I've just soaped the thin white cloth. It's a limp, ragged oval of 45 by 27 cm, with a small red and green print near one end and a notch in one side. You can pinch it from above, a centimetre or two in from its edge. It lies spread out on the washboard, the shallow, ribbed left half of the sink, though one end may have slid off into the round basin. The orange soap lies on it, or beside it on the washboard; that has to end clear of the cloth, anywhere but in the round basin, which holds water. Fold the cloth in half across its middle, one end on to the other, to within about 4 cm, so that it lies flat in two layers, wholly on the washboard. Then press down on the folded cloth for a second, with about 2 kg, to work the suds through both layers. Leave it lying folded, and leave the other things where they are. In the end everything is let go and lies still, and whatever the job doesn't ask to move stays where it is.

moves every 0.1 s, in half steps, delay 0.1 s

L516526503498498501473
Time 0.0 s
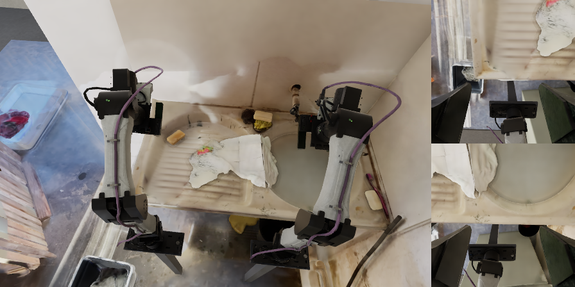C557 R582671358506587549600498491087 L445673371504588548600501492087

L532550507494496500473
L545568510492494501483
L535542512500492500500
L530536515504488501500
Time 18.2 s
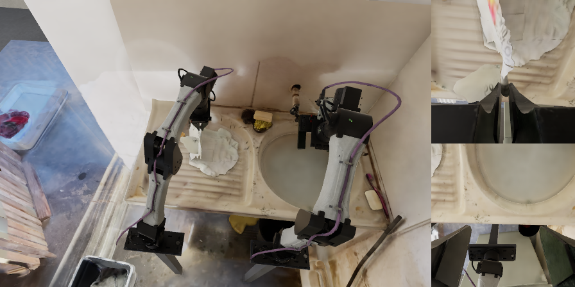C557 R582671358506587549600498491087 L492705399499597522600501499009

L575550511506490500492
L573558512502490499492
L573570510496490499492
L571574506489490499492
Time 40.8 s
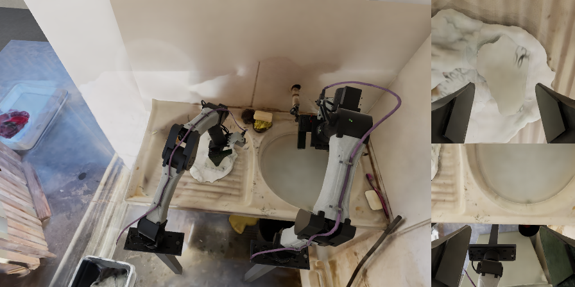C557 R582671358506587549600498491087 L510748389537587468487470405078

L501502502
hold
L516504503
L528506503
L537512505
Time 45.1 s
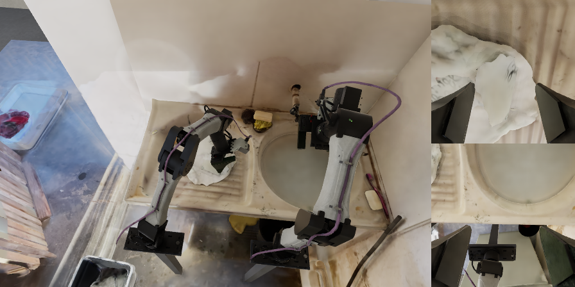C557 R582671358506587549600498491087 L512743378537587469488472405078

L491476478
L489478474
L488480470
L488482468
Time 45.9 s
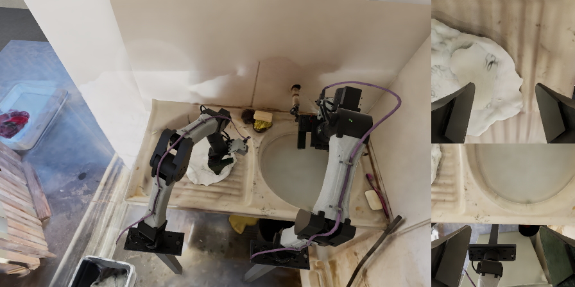C557 R582671358506587549600498491087 L509737372538588470487473405078

L495498485
L497500490
L498500492
L498502492
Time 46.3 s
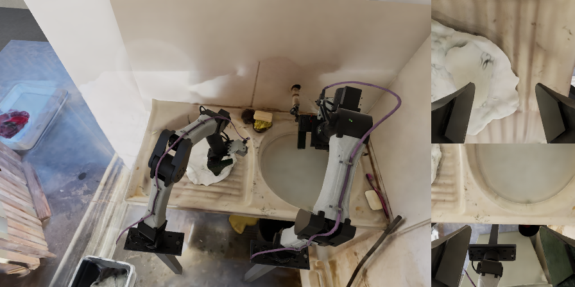C557 R582671358506587549600498491087 L509737371537588469487472405078

L498502492
L498502492
L498500492
L498500494
L498500494
L498500494
L499500496
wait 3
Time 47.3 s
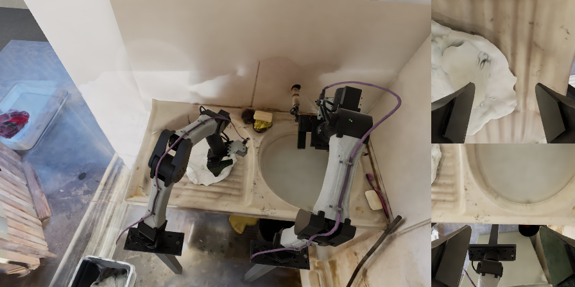C557 R582671358506587549600498491087 L509737370537587469488471405078

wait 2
L512516517
L523530532
L533544548
L537558555
L529562551
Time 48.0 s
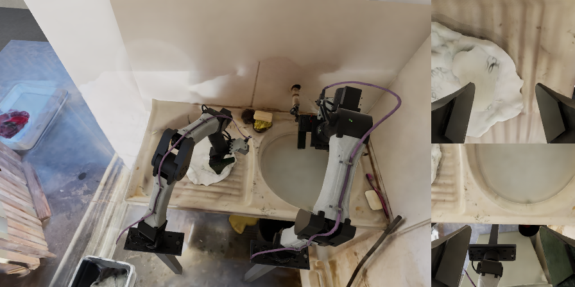C557 R582671358506587549600498491087 L512739375538587469487472405078

L525558551
L521550544
L516550537
L507548523
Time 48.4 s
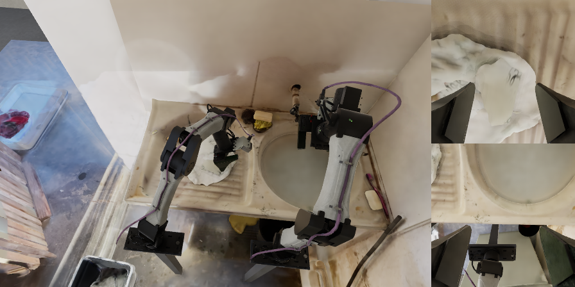C557 R582671358506587549600498491087 L516745381538587469487472405078

L503550516
L499540509
L497534505
L494530496
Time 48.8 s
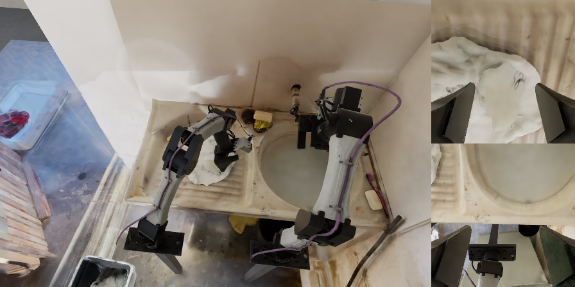C557 R582671358506587549600498491087 L516747381537587468487471405078

L492526488
L494512487
L497496490507500496500
L496486489507500496500
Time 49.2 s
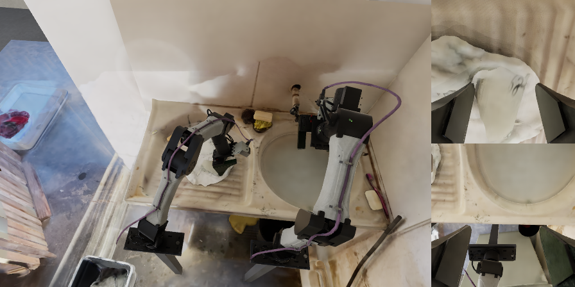C557 R582671358506587549600498491087 L513750377536587466488468406078

L499480492507500496500
L500472494507500496500
L503468495507500496500
L499466490507500496500
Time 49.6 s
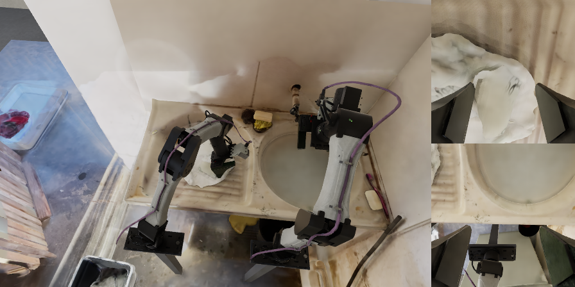C557 R582671358506587549600498491087 L512747374536587467487469406078

L495466485
L491466480
L491466480
L489468474
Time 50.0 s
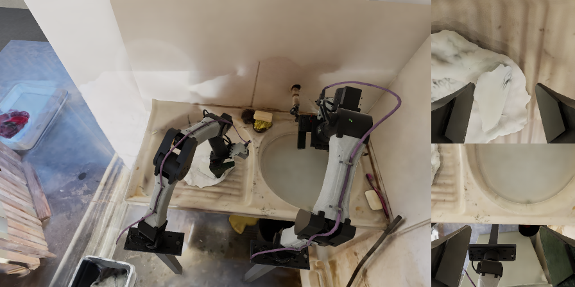C557 R582671358506587549600498491087 L511742371537587468487471405078

L488468470
L484470463
L481474460
L478478457
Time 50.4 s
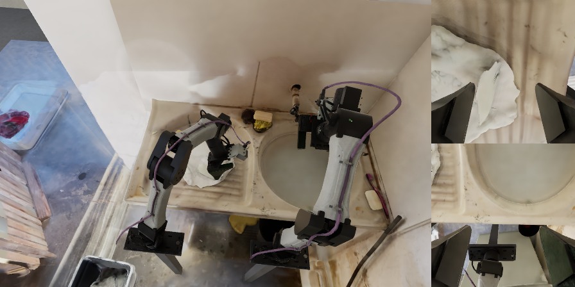C557 R582671358506587549600498491087 L508737366538587469487472405078

L478484457
L477490455
L478496457
L478500459
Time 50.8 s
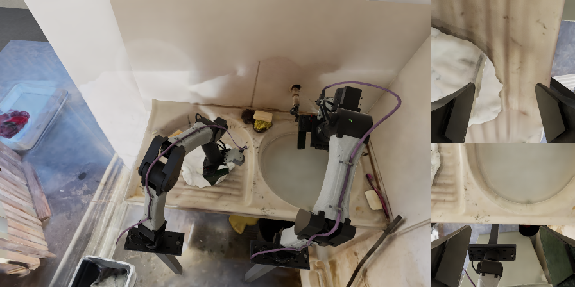C557 R582671358506587549600498491087 L504735358536587467487470405078

L481504462
L483508468505500496500
L484512471507498496500
L486510475509498495500
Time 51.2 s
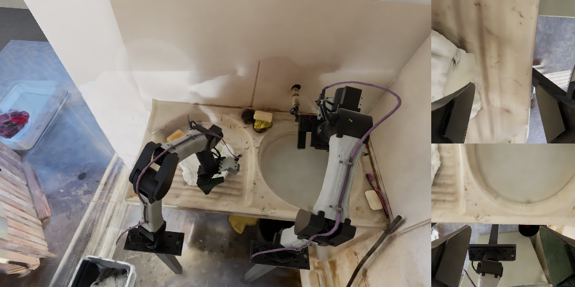C557 R582671358506587549600498491087 L498735348535587465488467406078

L487506479509500495500
L495502491508500493500
L501478502508500493500
L504456505509500495500
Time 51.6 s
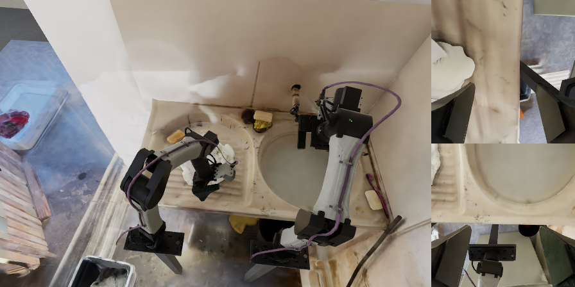C557 R582671358506587549600498491087 L496735343536587466488468406078

L504460507507500496500
L505468509
L505484509
L505490509
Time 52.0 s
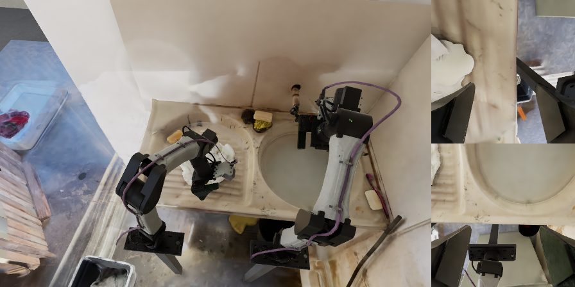C557 R582671358506587549600498491087 L495731343537587467487470405078

L506492511
L506492513
L506492513
L505496509
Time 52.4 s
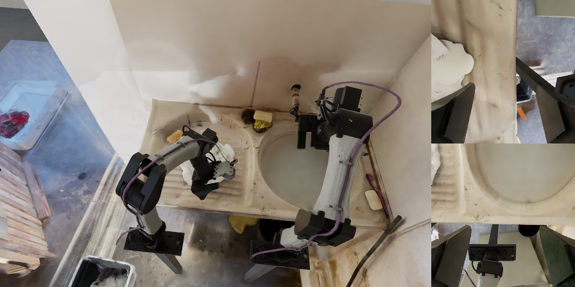C557 R582671358506587549600498491087 L496730344537587468487471405078

L502500506
hold
hold
L502508525501486508468
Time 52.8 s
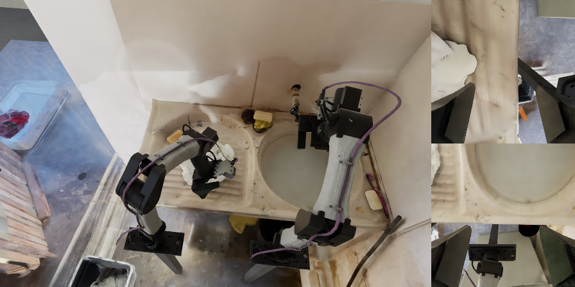C557 R582671358506587549600498491087 L496730344538587469487471405078

L502514550502472514468
L502522571503460522480
L499532582505454528500
L494536592505450530500
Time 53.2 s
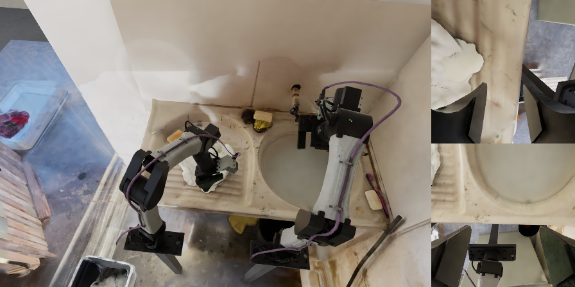C557 R582671358506587549600498491087 L498730350536589472502470405046

L494536597510448530500
L492536597510448530500
L491536595510448530500
L491536595510448530500
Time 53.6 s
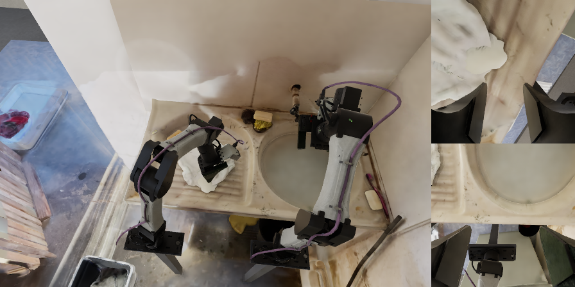C557 R582671358506587549600498491087 L499733362530594481527473408046

L489536596511446532500
L489538596511446532500
L487538595509446533500
L484538592507446534500
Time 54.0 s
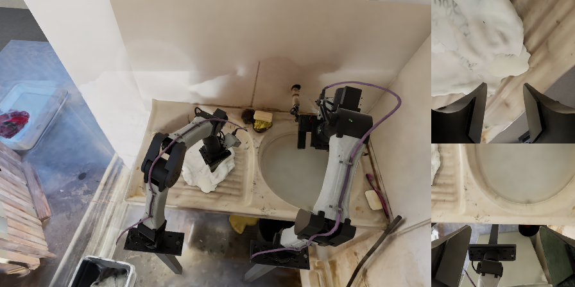C557 R582671358506587549600498491087 L501736375522597491551480416046

L480538586505446534500
L475538580504446537500
L472538574502446537500
L470548562501452535500
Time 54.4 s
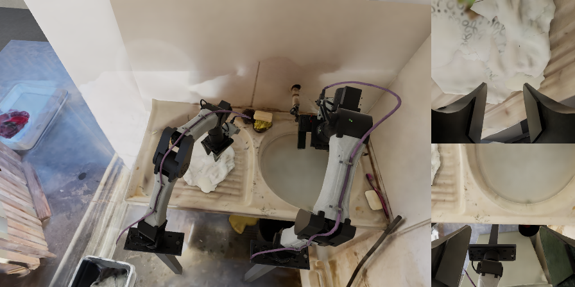C557 R582671358506587549600498491087 L503739389513599498571489430046

L468556550500456532500
L465570528498470526500
L467580515499480521500
L470574510499488517500
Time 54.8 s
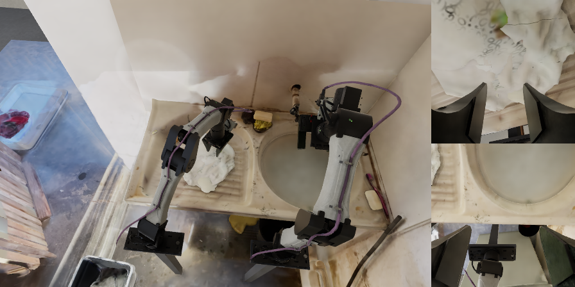C557 R582671358506587549600498491087 L502745394505600498582495442046

L474570511502492514500
L477570512502494512500
L477570512502496512500
L476570510502496512500
